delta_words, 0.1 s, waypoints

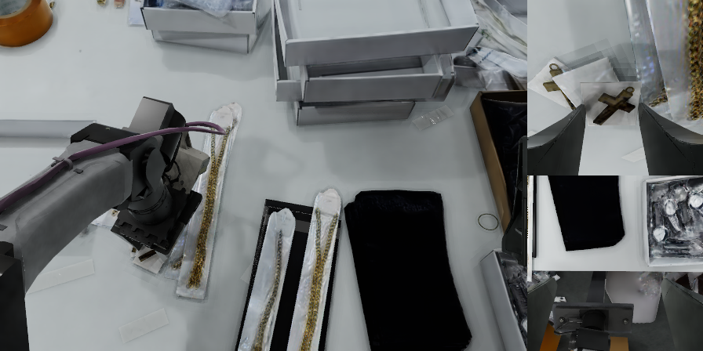R 265 400 148, 2 89 45, 100 -1 -4, 87. L -165 682 242, 2 100 7, 91 1 -42, 43. Camera 703, 0 88 47, 100 0 0

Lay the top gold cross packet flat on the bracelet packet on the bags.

R right 0 tipaway 0 L up 30 tipaway 5 tipright 2 close 7
